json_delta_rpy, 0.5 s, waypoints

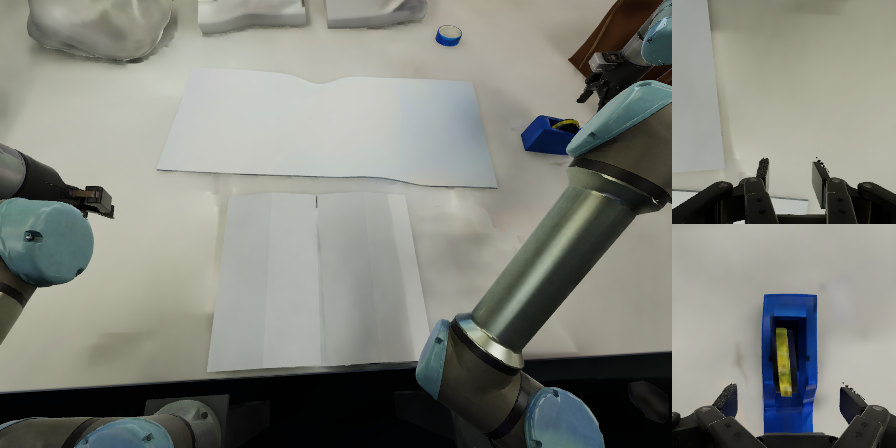R 711 -729 131, 0 1 -100, 99 -15 0, 88. L 383 420 252, 26 0 -97, 1 100 0, 41. Camera 81 24 743, 46 -5 -89, -6 -100 3

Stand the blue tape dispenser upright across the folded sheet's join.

{"right": {"position": {"x": 2.6, "y": 9.9, "z": -18.0}, "rotation": {"roll": 0.0, "pitch": 0.1, "yaw": 0.0}}, "left": {"position": {"x": 0.6, "y": -0.1, "z": 0.9}, "rotation": {"roll": 0.1, "pitch": 0.0, "yaw": 0.0}}}
